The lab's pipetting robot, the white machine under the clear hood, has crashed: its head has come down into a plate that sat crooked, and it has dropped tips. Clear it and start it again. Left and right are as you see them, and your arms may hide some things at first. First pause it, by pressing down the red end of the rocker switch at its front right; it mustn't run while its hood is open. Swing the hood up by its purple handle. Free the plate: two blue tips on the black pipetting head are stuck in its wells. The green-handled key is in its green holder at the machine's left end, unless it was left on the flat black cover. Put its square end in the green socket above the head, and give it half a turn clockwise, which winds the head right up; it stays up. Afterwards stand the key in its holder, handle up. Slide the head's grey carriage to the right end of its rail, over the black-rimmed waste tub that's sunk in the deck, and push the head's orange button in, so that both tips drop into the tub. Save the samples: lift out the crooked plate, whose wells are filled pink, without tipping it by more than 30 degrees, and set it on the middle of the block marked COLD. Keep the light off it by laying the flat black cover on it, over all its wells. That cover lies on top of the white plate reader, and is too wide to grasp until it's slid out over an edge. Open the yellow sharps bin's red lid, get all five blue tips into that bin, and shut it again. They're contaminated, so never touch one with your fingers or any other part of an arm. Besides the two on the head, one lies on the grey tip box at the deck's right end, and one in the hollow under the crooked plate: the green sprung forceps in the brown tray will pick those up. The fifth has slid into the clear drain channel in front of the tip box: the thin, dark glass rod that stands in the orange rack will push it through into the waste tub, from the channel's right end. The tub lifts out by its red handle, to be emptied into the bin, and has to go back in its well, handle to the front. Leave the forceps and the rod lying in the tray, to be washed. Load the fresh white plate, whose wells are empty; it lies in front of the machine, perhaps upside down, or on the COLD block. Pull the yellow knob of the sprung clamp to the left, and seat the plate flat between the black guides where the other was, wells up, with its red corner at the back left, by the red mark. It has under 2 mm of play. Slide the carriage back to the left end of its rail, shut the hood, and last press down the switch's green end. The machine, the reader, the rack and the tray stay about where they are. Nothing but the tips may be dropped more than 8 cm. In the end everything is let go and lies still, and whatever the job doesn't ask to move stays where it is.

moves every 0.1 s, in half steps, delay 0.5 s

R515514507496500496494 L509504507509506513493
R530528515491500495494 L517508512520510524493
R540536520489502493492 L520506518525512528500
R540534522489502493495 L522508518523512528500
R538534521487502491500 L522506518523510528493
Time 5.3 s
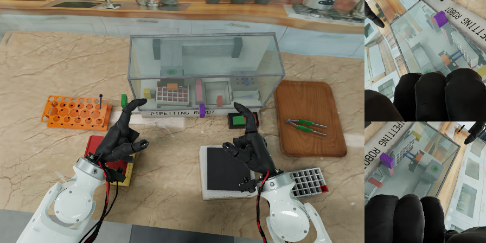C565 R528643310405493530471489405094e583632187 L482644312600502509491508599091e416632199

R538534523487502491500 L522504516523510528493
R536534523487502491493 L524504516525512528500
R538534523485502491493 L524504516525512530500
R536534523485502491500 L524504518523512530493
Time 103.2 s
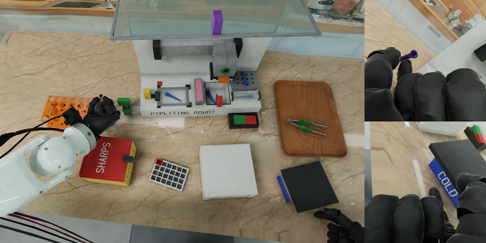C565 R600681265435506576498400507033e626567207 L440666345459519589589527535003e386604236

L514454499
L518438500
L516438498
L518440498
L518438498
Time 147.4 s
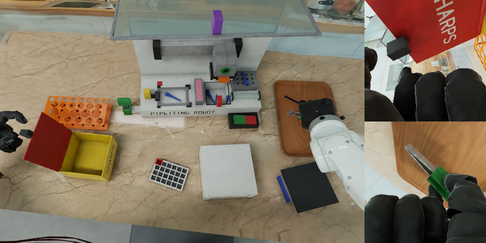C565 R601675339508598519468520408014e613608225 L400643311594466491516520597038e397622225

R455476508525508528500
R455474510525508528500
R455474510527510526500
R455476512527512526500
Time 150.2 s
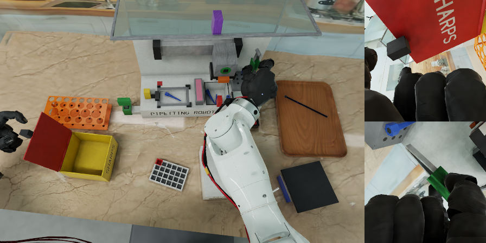C565 R556647368483515597402506482014e551635239 L400643311594466491516520597038e397622225

hold
hold
hold
hold
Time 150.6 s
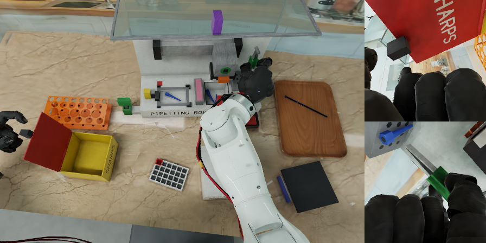C565 R555648370486514598401502485014e548633242 L400643311594466491516520597038e397622225

hold
R502510502494496505514
R506520503491494509514
R510520499492496505507
R508522497494498503500
R506522497
R504522500
R504514500500500498485
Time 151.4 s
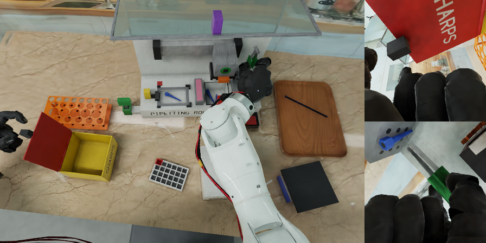C565 R555650371484516597401499483019e548633242 L400643311594466491516520597038e397622225

R502504500500500498485
R500500500500500500495
hold
hold
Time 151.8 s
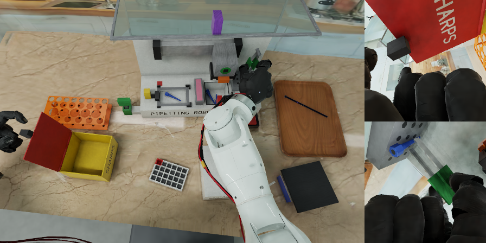C565 R556653370482519596402496482023e549633242 L400643311594466491516520597038e397622225

hold
R500484500500500500506
R500470500
R502462500
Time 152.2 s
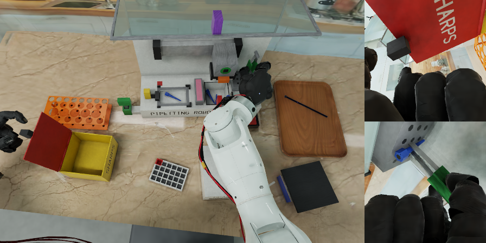C565 R556654370482519597402497482017e550633242 L400643311594466491516520597038e397622225

R500464498
R500478498
R498492498
hold
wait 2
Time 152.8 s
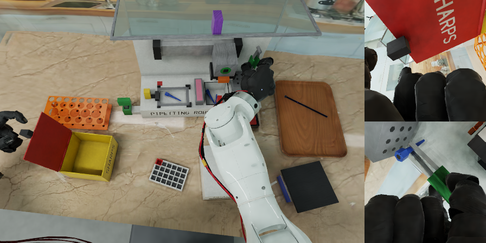C565 R556649371482519597402496483017e550634241 L400643311594466491516520597038e397622225

R498504476500484496500
R496506454500470496500
R495508442500468496500
R485504443500468496500
R475502446502466498500
R471502450502468500500
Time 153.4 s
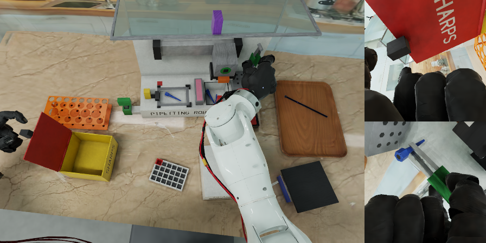C565 R556647370480519596402496480017e552634239 L400643311594466491516520597038e397622225

R466500455502470500500
R460498460502472500500
R458498462502474502500
R455498466502474502500
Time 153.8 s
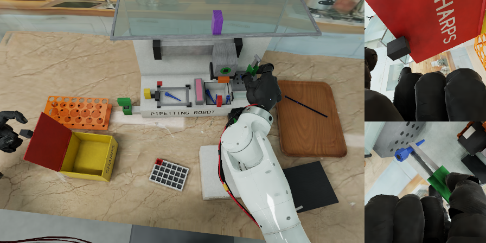C565 R552647359455519588411499455016e566638225 L400643311594466491516520597038e397622225

R453498468500476502500
R453496470500476502500
R451494472502476504500
R451496474502478504500
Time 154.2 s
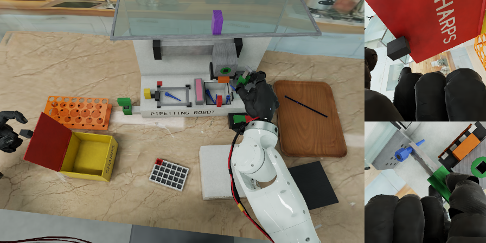C565 R545647351440517578420499439016e574638218 L400643311594466491516520597038e397622225

R448498477502480504500
R448496479502480504500
R448496479502480502500
R448496481502482502500
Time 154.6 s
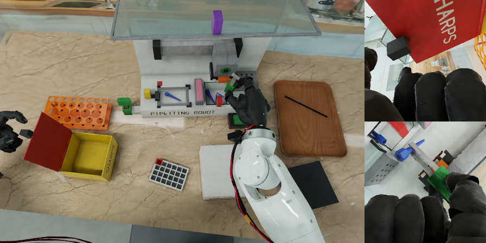C565 R536646345427515567432498426016e579637214 L400643311594466491516520597038e397622225

R446494481504482504500
R446494483504480504500
R446496483502482504500
R446496485502484504500
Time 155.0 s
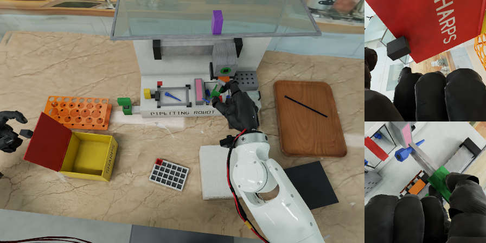C565 R524645340417512554446498416016e580637214 L400643311594466491516520597038e397622225

R444496483502482504500
R444498485502482502500
R444496485502482502500
R444496485502482502500
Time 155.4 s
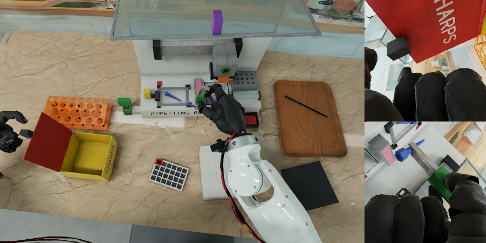C565 R515644337411510544456499410016e580637215 L400643311594466491516520597038e397622225

R444498485502484502500
R444498485502484504500
R444498485502482504500
R445500487502484502500
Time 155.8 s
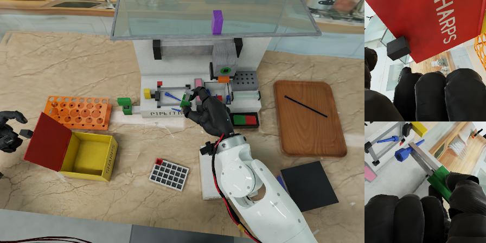C565 R504644333406508533467499406016e579637217 L400643311594466491516520597038e397622225

R445500487502484502500
R442500483502482502500
R444502485502484502500
R444502485502484502500
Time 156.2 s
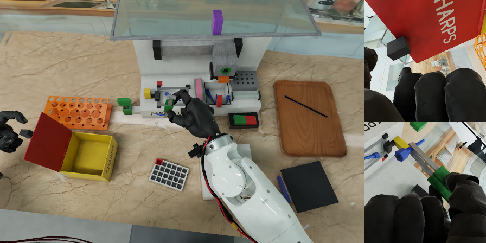C565 R491644329402505519481500402016e576637220 L400643311594466491516520597038e397622225

R444502483502482500500
R446502485502482500500
R446502485502484500500
R444504485500484500500
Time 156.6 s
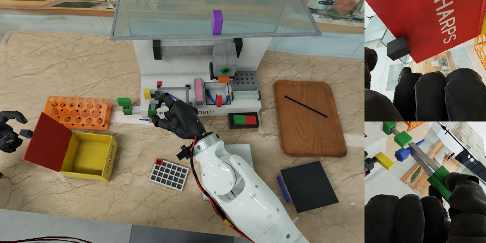C565 R480645326400504508492501400016e572638224 L400643311594466491516520597038e397622225

R444504483500482500500
R444504483502482500500
R446506483502482500500
R446508481500482500500
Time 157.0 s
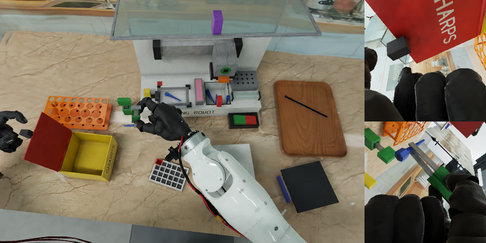C565 R470646323400504496504502400016e568637229 L400643311594466491516520597038e397622225

R446508481500484498500
R446508481500482498500
R446510481500482500500
R448512483498482498500
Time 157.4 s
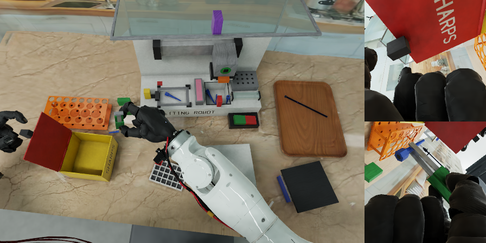C565 R460647319401505485515503401016e564637233 L400643311594466491516520597038e397622225

R469506487498488498500
R473502490500490500500
R471508487500490498500
R467508487500490498500
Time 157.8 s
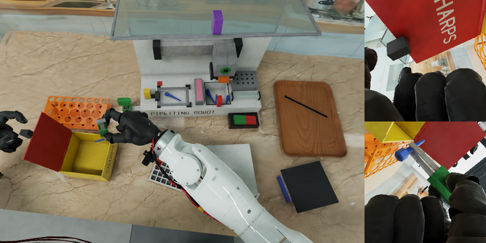C565 R450649315404506473527502404016e558635237 L400643311594466491516520597038e397622225

R479502492500492500500
R483502494500494500500
R485502493500494500500
R483504492498494498500
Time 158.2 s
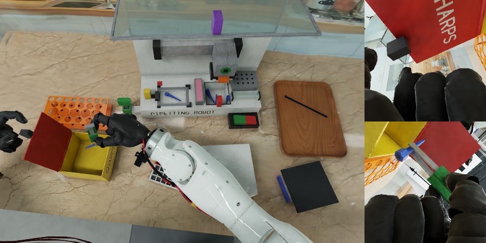C565 R442652312407507463537500407016e553634241 L400643311594466491516520597038e397622225

R485502493498494498500
R485502493
R485502495500494500500
R485502493
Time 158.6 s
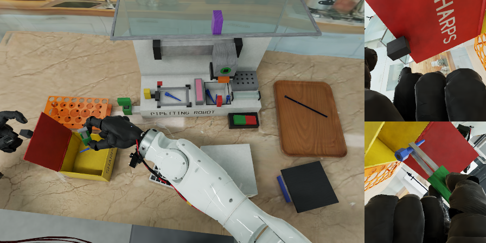C565 R439653310409507459541500409016e550632243 L400643311594466491516520597038e397622225

R492498499
R496498498
hold
hold
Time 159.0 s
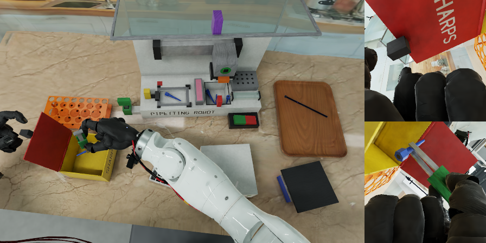C565 R436654309411508456544499410016e548632244 L400643311594466491516520597038e397622225

R498496500
R498496500
hold
hold
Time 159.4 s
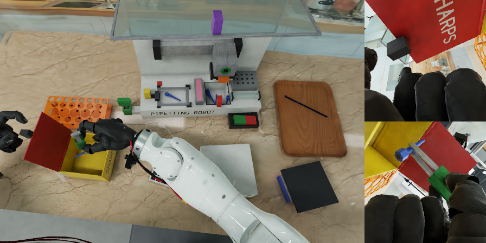C565 R435654308411508455545498411016e546631245 L400643311594466491516520597038e397622225

hold
hold
R500500500500500500514
R500500500500500500512
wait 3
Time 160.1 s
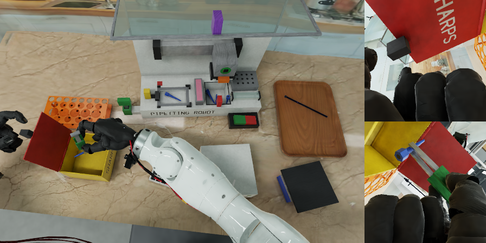C565 R435654308411508455545499411016e546631245 L400643311594466491516520597038e397622225

hold
hold
hold
R500500500500500500485
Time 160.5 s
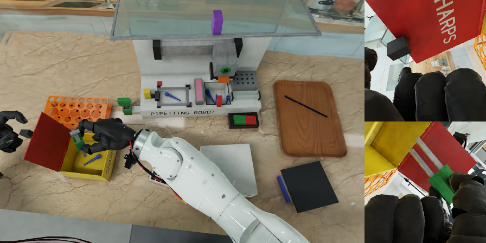C565 R435654308411508455545499411023e546631245 L400643311594466491516520597038e397622225

R500500500500500500485
R500500500500500500495
hold
hold
hold
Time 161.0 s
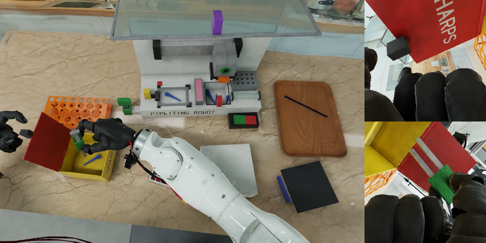C565 R435654308411508455545499411020e546631245 L400643311594466491516520597038e397622225

hold
hold
hold
hold
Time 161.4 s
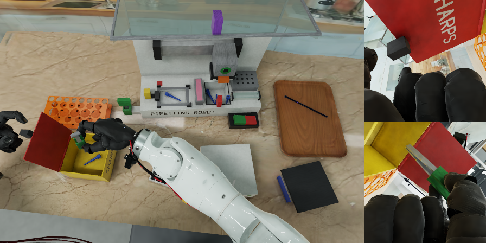C565 R435654308411508455545499411013e547631245 L400643311594466491516520597039e397622225

R515492513500508500500
R531484525500516500500
R543482532498518500500
R547484532498518500500
R547486532500518502500
R547488530500518502500
R549492530500520500500
R549490530500518500500
R549492530500518500500
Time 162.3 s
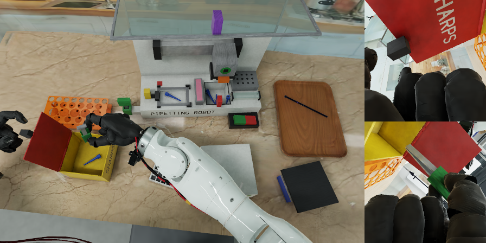C565 R441650314407508465535498406013e552633242 L400643311594466491516520597039e397622225

R551492531502518500500
R551496529502518498500
R551498531500518498500
R549498530500518500500
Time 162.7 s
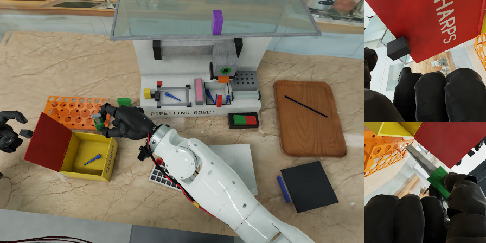C565 R450648320403507477523499403013e557635239 L400643311594466491516520597039e397622225

R549498532502518500500
R549500532502516498500
R551500531500518498500
R551502531500518500500
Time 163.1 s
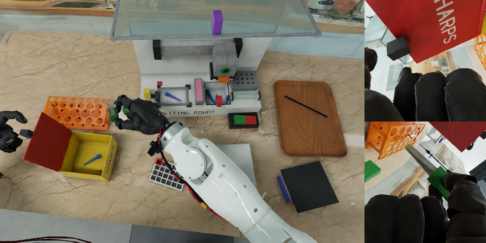C565 R460646326401508489511500401013e561636236 L400643311594466491516520597039e397622225

R549504530500518500500
R549508534500520498500
R549506532500518498500
R547508534500518498500
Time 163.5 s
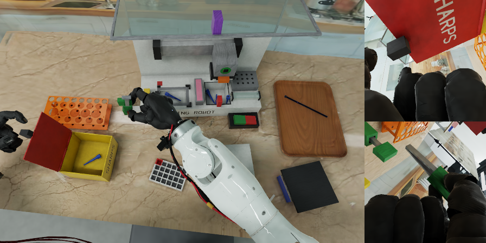C565 R468645332400508500500501400013e564636235 L400643311594466491516520597039e397622225

R550510536500520498500
R546516536498520496500
R544518536498522496500
R538518537496522496500
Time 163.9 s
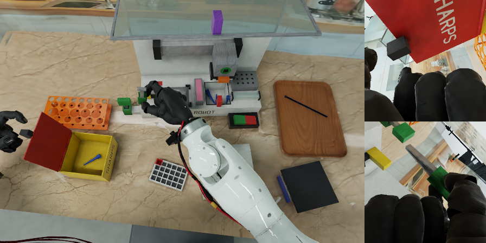C565 R478646339401508514486502401013e565636233 L400643311594466491516520597039e397622225

R534520537494522497500
R520512524498514498500
R514512523498512498500
R517516527496514496500
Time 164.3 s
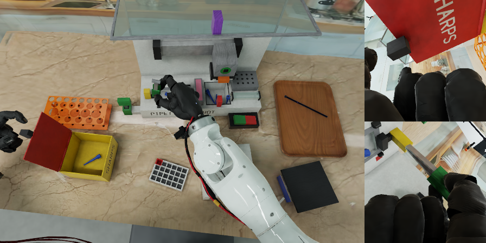C565 R486648345404510526474502403013e565637233 L400643311594466491516520597039e397622225

R517516527496514496500
R510508517498510498500
R505508514496508498500
R503510516496508498500
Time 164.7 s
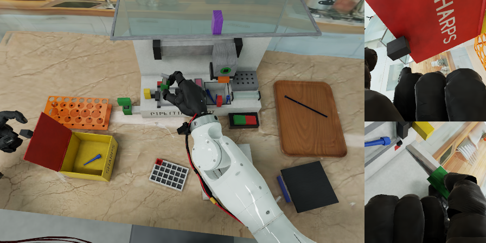C565 R491651351408513537462500407013e563637233 L400643311594466491516520597039e397622225

R503510516496508498500
R503510514496508498500
R505508514498508498500
R505508514498508498500
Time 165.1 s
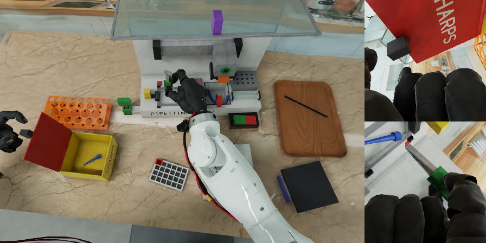C565 R493654355412516545455498411013e559636235 L400643311594466491516520597039e397622225

R503508512498506498500
R503504508
R504500504
R504500502
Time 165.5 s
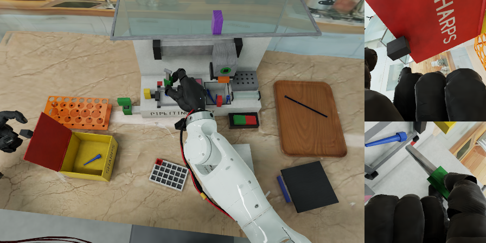C565 R493656357414518548451497413013e557636236 L400643311594466491516520597039e397622225

R504500502
R504500502
hold
hold
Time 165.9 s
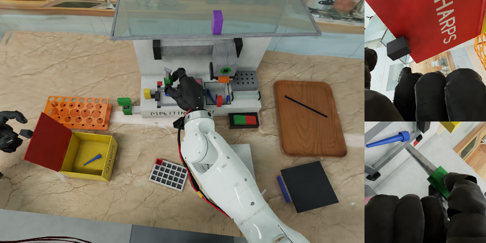C565 R493657359416519550448497414013e555636237 L400643311594466491516520597039e397622225

hold
hold
R504510502498498500515
R507520505496494500515
R507524505496494500506
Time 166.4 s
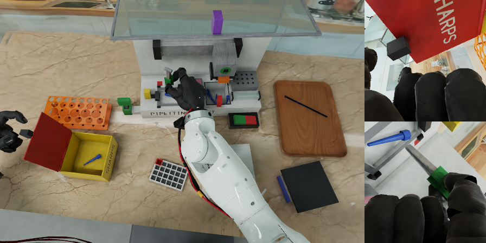C565 R493657359416519551448497415013e555636237 L400643311594466491516520597039e397622225

R509520505
R504518502
R502518500
R498510500500500500485
R498504500500498500485
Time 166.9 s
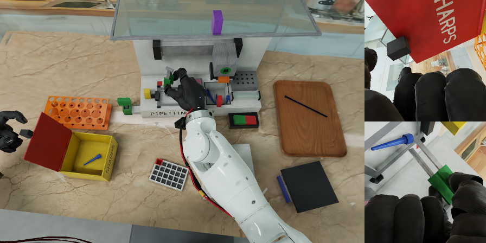C565 R493660360415520548450495413022e556635238 L400643311594466491516520597039e397622225

hold
hold
hold
R500486500500500500505
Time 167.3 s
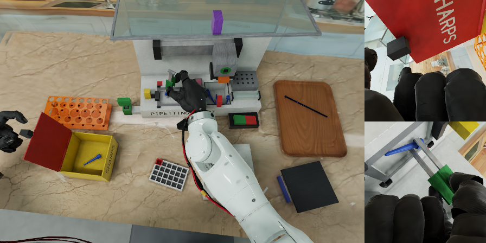C565 R494663360415520548450495413020e556635239 L400643311594466491516520597039e397622225

R500472500
R498462500
R500464498
R502478498
R502494500
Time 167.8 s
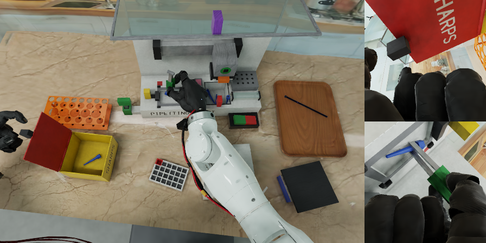C565 R494662360414520548451495413017e556635239 L400643311594466491516520597039e397622225

R504504500
R502504500
R502504500
hold
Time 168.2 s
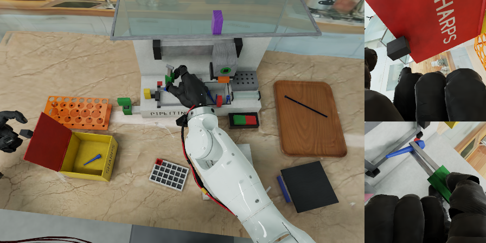C565 R494655360414520547451495413017e557635238 L400643311594466491516520597039e397622225

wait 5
R497482472494490503500
R493462446488480505500
R487456445493478507500
R481466452497480506500
R476476454496482504500
R469480453496482504500
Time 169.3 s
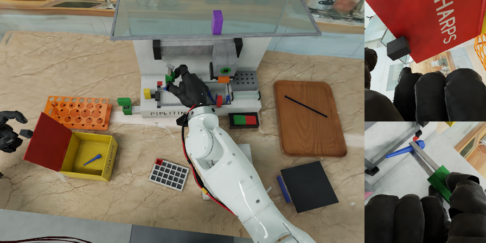C565 R493655358413520544453492412017e559636237 L400643311594466491516520597039e397622225

R462484455498482504500
R460488456498482504500
R456492458498482504500
R456494458500482504500
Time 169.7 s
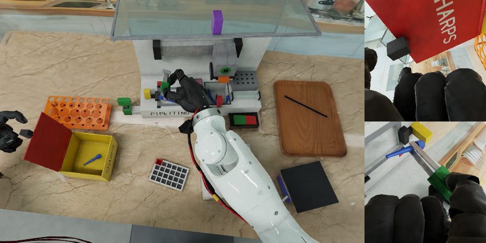C565 R490648348407519530467486407017e566637232 L400643311594466491516520597039e397622225

R452496460500482504500
R452498462500484502500
R450498464500484502500
R446496463500482504500
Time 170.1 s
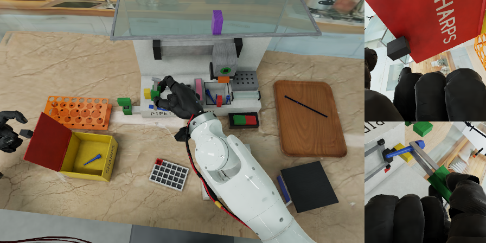C565 R483646339403516518479483404017e568637230 L400643311594466491516520597039e397622225

R447500467500482504500
R447502469500482502500
R445504471500482502500
R445502471500482504500
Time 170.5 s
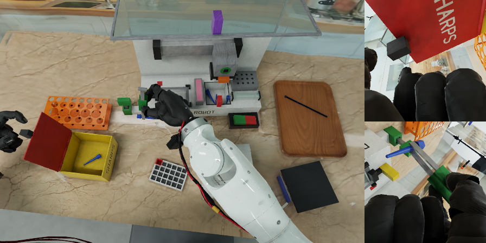C565 R475646333401515508489482402017e567637230 L400643311594466491516520597039e397622225

R445506471500482502500
R445506473500482502500
R445506475500482502500
R445508475498482502500
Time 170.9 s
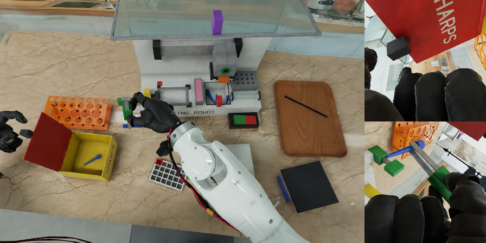C565 R465647326401513496501481402017e565637232 L400643311594466491516520597039e397622225

R445510475498480502500
R446510477498480502500
R465504487500490502500
R469502489500490502500
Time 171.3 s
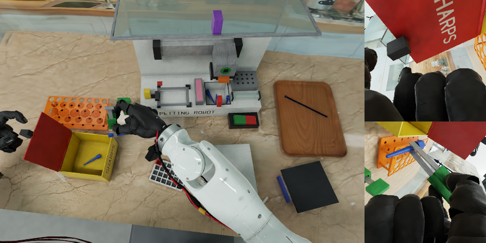C565 R454649320402511482515481403017e560636235 L400643311594466491516520597039e397622225

R467506487498488502500
R465506487498488500500
R477502490500492500500
R481500494500492502500
